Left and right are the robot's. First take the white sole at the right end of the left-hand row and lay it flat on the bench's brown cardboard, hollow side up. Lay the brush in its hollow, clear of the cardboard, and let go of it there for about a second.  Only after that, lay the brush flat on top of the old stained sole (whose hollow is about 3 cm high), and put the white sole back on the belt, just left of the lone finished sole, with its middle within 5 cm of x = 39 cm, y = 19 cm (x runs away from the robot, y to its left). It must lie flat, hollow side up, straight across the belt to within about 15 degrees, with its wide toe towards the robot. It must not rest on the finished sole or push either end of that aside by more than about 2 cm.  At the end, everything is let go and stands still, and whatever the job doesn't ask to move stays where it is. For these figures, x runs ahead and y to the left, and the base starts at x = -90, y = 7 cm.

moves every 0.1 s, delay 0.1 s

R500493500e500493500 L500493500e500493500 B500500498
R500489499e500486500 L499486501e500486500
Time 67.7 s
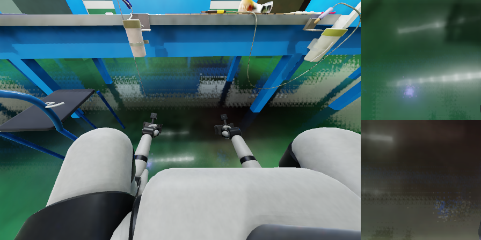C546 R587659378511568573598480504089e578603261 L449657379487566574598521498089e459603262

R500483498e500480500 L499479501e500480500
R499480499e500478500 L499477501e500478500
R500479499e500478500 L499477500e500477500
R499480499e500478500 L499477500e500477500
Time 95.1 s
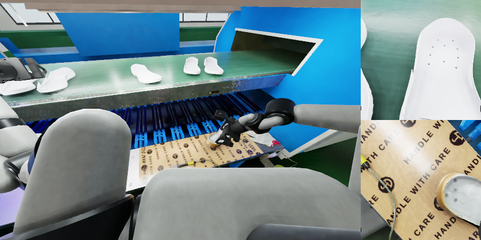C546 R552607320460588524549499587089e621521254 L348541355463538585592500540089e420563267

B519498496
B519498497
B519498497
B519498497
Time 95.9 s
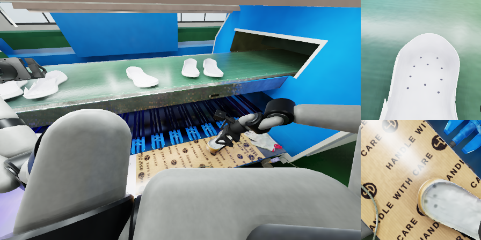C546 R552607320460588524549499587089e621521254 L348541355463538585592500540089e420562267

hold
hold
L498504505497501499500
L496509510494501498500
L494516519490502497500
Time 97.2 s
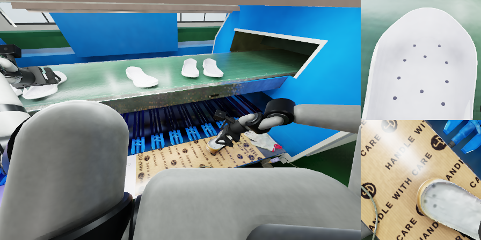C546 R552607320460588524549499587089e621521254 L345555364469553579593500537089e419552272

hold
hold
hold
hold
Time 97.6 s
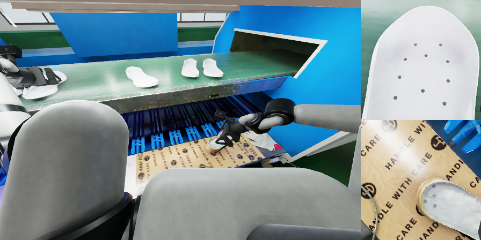C546 R552607320460588524549499587089e621521254 L344555364468553579593500537089e419553272

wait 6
L500498500500500500460
L500498499500500500460
L500499500500500500460
L500499499500500500460
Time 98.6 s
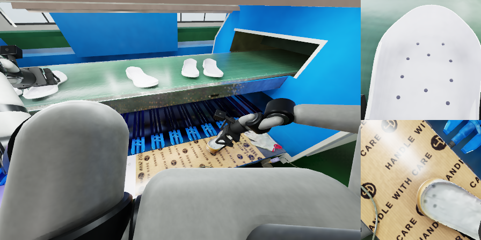C546 R552607320460588524549499587089e621521254 L344555364468553579593501537079e419553272

L500499499500500500460
hold
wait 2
L501491497
L502482494499499500490
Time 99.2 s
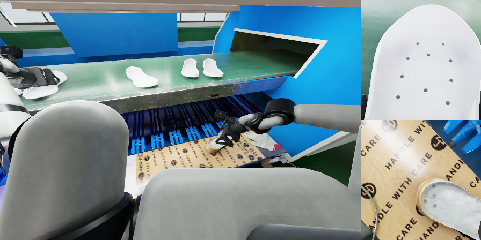C546 R552607320460588524549499587089e621521254 L345555364468553579593501537079e419553271

L513477488499502499490
L522474485501506500490
L540479481502515501490
L552494476500520500490
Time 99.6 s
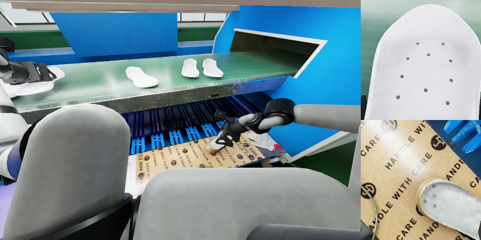C546 R552607320460588524549499587089e621521254 L353547358475552581596501529079e417556265

L561504474498523499490
L563505473498524500490
L565501473499525500490
L566501472499525500490
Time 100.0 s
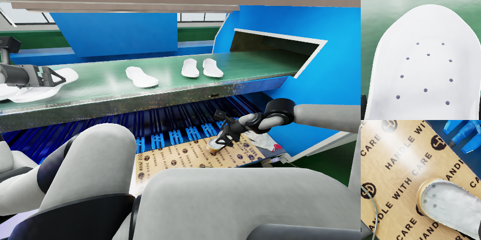C546 R552607320460588524549499587089e621521254 L381547346506553585600501493079e416566249

L566502472499524500490
L566501473499524500490
L566500473499525500490
L565498472500525500490
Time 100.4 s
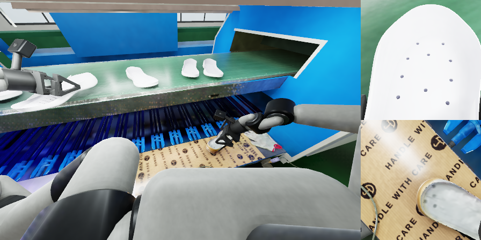C546 R552607320460588524549499587089e621521254 L406547335533554577592501460079e417571239

L565498471500525499490
L565498471500525499490
L564499471500525500490e504501480
L564499471501525500490e503499480
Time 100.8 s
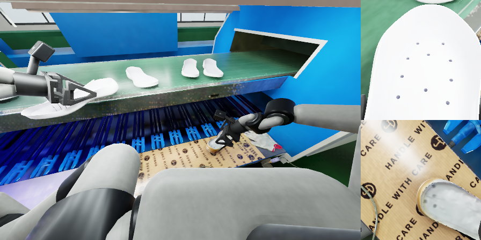C546 R552607320460588524549499587089e621521254 L432547323558553562573499432079e420575232

L556513475500524500490
L551524478500524500490
L538541482499524499490
L530554486499523499490e510508470
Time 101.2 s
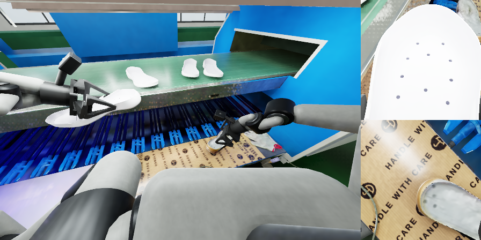C546 R552607320460588524549499587089e621521254 L450559316574554540546501411079e423577223

L524562489499521499490e507501468
L521564491499520499490
L521564494499517499490
L521562495500514500490
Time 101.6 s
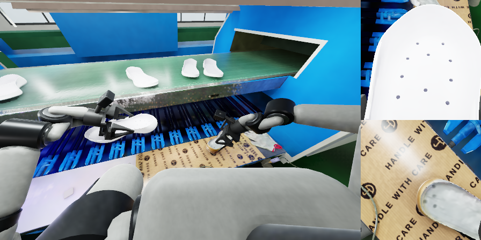C546 R552607320460588524549499587089e621521254 L459583313583553520523500403079e425579216

L524560497500512501490
L526559499500510501490
L528557501500506501490
L529557501500504501490
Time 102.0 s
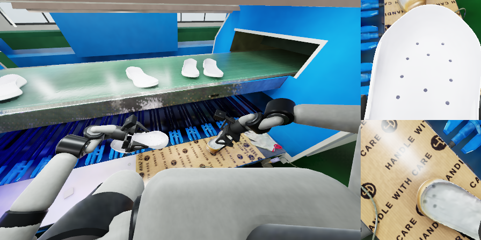C546 R552607320460588524549499587089e621521254 L470608312585553508510500401079e423579217

L531556502500503501490
L531555503e493501522
L529549505e495504526
L526542509503501501490
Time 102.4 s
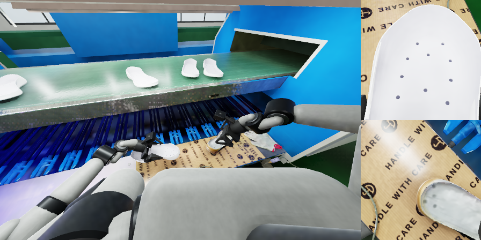C546 R552607320460588524549499587089e621521254 L483633310585552505508497400079e420578223

L517528510504501501490
L510517510503501501490
L503503511503499500490
L501498506
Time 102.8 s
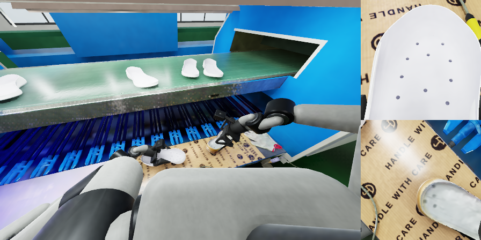C546 R552607320460588524549499587089e621521254 L489643311585553505507498400079e421581229

L500496504
L499496504
L499496504
L499496504
L499496503
L500497502
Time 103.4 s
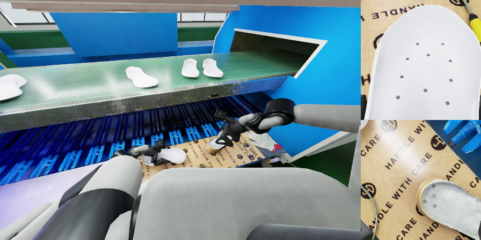C546 R552607320460588524549499587089e621521254 L489643312585553505507499400079e421581229

L500498501
hold
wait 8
L500503501500501500490
L500508501
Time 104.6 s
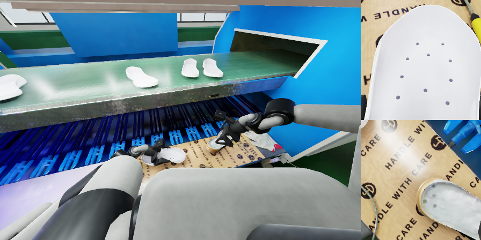C546 R552607320460588524549499587089e621521254 L489642313585553506507500400079e422582230

L500514500
L500515499499502501490
L500514499
L499512500
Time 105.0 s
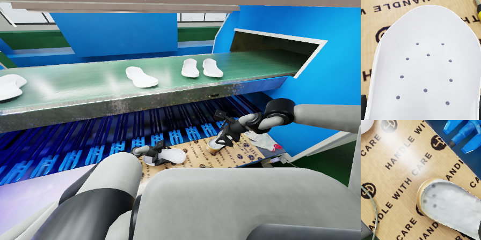C546 R552607320460588524549499587089e621521254 L488648314585553506506501400079e423584231

L500507499
L501503497
L500501497
L500501496
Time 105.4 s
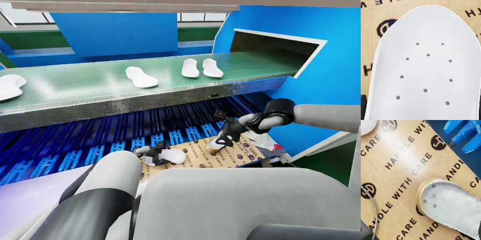C546 R552607320460588524549499587089e621521254 L489649314585553506506501400079e424586231

L500501496
L500501497
L500500498
hold
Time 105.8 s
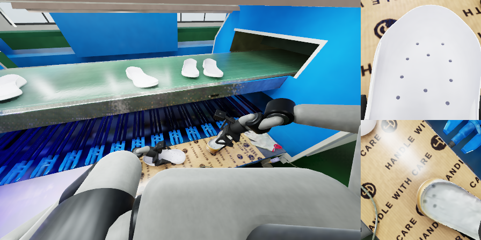C546 R552607320460588524549499587089e621521254 L489650313585553505506500400079e424586231

hold
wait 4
L500499500500501500514
L500499500500501500513
L500499500500500500512
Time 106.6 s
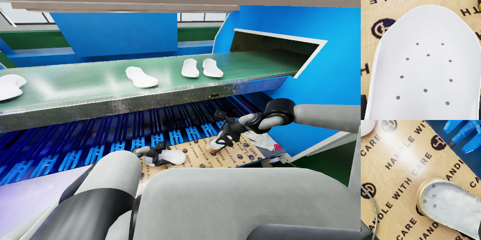C546 R552607320460588524549499587089e621521254 L489650313585553504505499400088e424586232

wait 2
L500499501
L500499501
L497491500
L495483499
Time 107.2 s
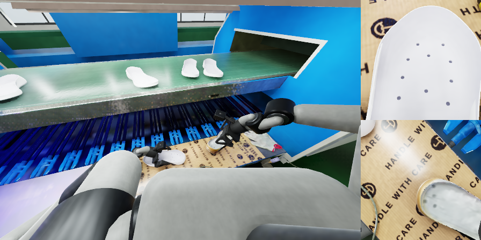C546 R552607320460588524549499587089e621521255 L489649313585553504505500400089e423584231

R493504495500497499460 L484473498
R487509491500493498460 L475471497499499501500
R473519482499486496470e494511520 L458478494
R464527474499482495490e490517528 L449484491498500502500
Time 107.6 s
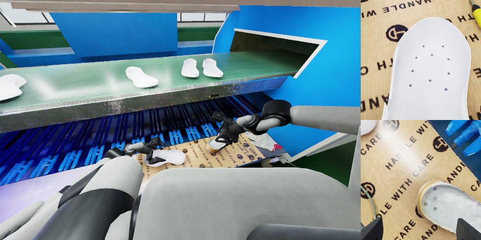C546 R547611316460590520541498591044e620525259 L478638314584554506505502400089e419578228

R454528473500477495500 L440490489497500503500
R453528476501475494500 L440489490497500503500
R450535468498475494500 L440488491498500502500e508507485
R449536464497475494500 L439485494499499502500e508508491
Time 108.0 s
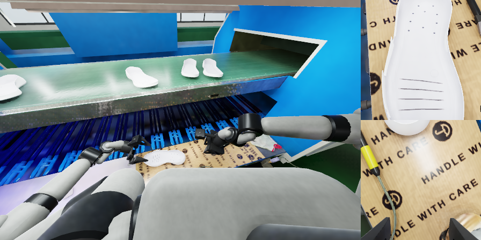C546 R530624306464593508510496599044e613535272 L453634310581559503504499400089e418575224

R452533467498476495500e463532542 L444485496500498502500
R455529470499478496500e460527538 L448483500
R467520480500483496500 L464486500501500501500
R476512488500488497500 L473490500
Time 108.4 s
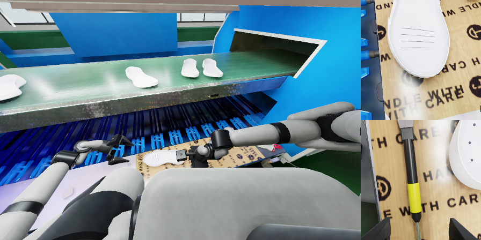C546 R512637293470595495479498598044e600547286 L432630308579561504506499400089e419576223

R489505494500494499500 L489492501
R498502497 L495494502
L500496501
L501496501
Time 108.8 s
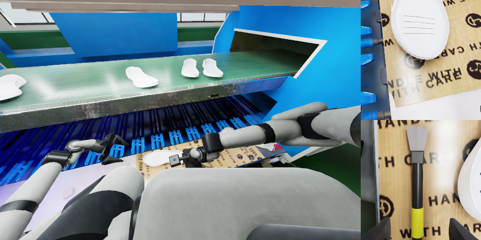C546 R510638292471596495476498597044e596549289 L430629309579561504507499400089e419576224

L501496501
L501496501
L500497500
L500497500
L500498500
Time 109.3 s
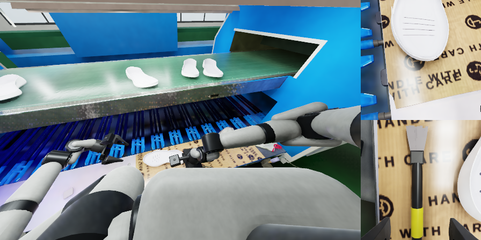C546 R510638292471596495476498597044e596550289 L430628309579561504506499400089e419576224

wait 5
R500508500
R500517499
R500530497
R494536495499500501500
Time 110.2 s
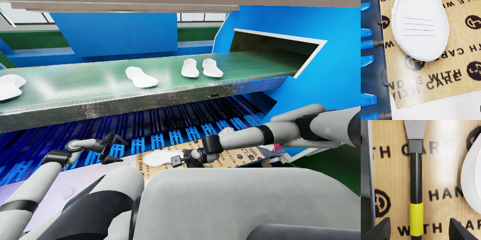C546 R512644293473596495476499597044e596553289 L430628309579561504506499400089e419576224

R494530497
R494521498
R494508500
R494501500
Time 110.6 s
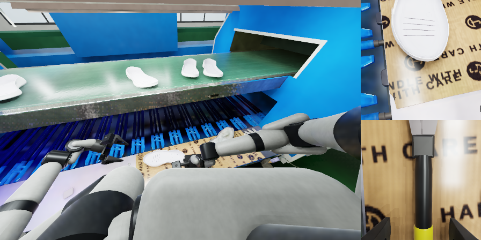C546 R512654291474596493477501597044e594558288 L430628309579561504506499400089e419576224

R495498502
R495498502
R495498502
R497498501
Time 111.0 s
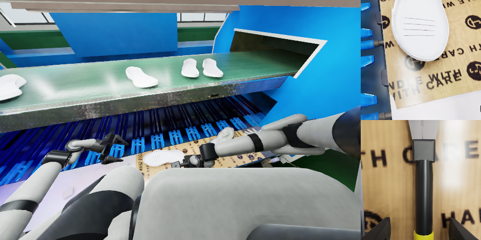C546 R511654292473596494476500597044e593559289 L430628309579561504506499400089e419576224

R498499501
hold
hold
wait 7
R500499500500500500460
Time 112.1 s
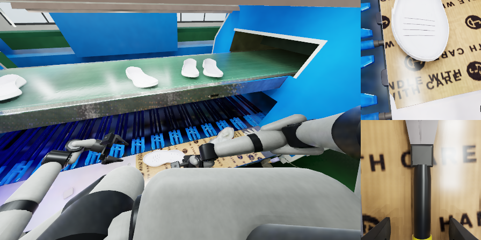C546 R511654292472596494476499597044e593559289 L430628309579561504506499400089e419576224

R500499500500500500460
R500499500500500500470
R500499500500500500490
R500499500500500500490
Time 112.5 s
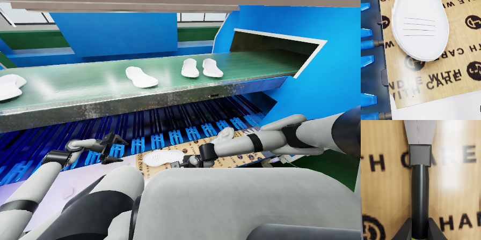C546 R511654292472596494476499597012e593559289 L430628309579561504506499400089e419576224

R500498500500500500490
R500498500
R500499500
R500489500
R500479500
R497464502
R498457507
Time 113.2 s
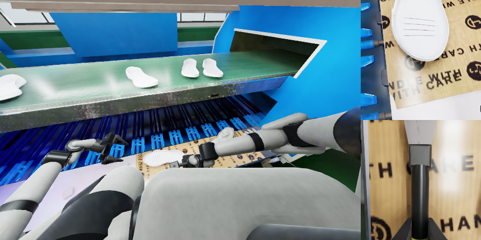C546 R509648291471596494476499597012e592558290 L430628309579561504506499400089e419576224

R484468515500503497490
R471483520500505495490
R451494524499506496490
R439497523498506497490
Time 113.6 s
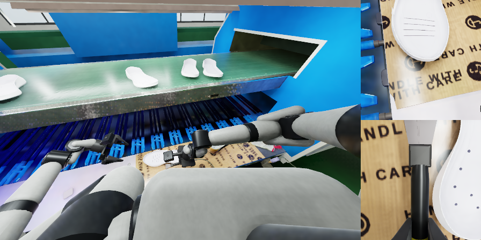C546 R496639303476597499484497599012e580559295 L430628309579561504506499400089e419576224

R438498525499507496490
R440497521498506496490
R454497512498504498490
R468497508498503499490
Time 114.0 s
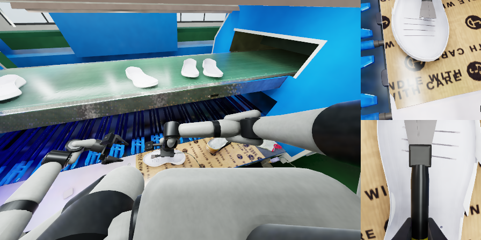C546 R476639312480598501493498600012e562565299 L430628309579561504506499400089e419576224

R487498502
R498500501
R502499498
R503499499
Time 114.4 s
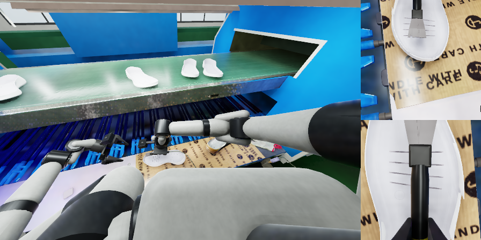C546 R473640313480598500494498600012e556565299 L430628309579561504506499400089e419576224

R502499499
R502499498
R502499500
hold
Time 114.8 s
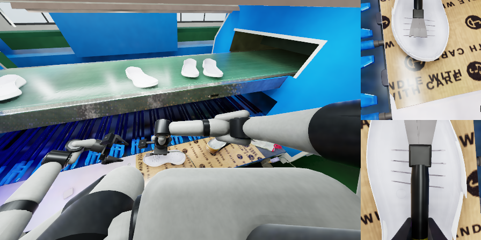C546 R474640312481598500494499600012e556565299 L430628309579561504506499400089e419576224

hold
hold
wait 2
R500505500
R500510500
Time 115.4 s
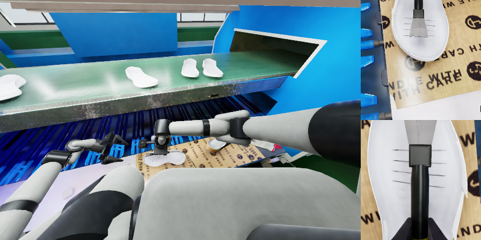C546 R474640313481598500494499600012e556566299 L430628309579561504506499400089e419576224

R500516498500499499490
R500520497
R497517497
R497514497
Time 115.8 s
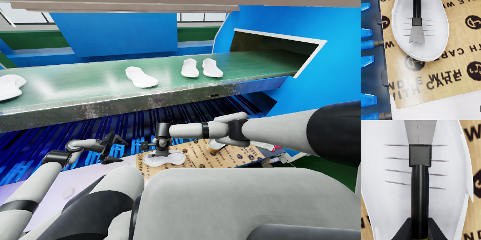C546 R475647313483598500494499600012e555567298 L430628309579561504506499400089e419576224

R498508497
R498504497
R497500499501500501526
R498500499501500501526
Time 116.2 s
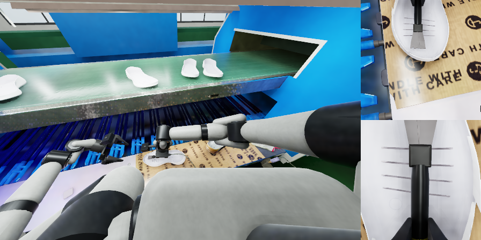C546 R475649313483598500494499600014e555568298 L430628309579561504506499400089e419576224

R498500498500500501522
Re498495501
Re498495502
hold
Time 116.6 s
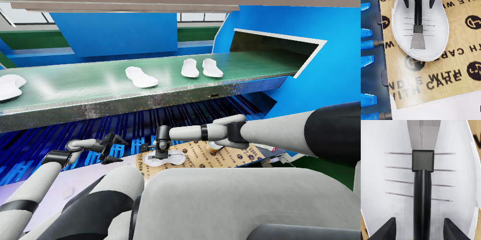C546 R474649311482598499494500600036e555568298 L430628309579561504506499400089e419576224

R499498502
R500495501
R500491501
R501489500
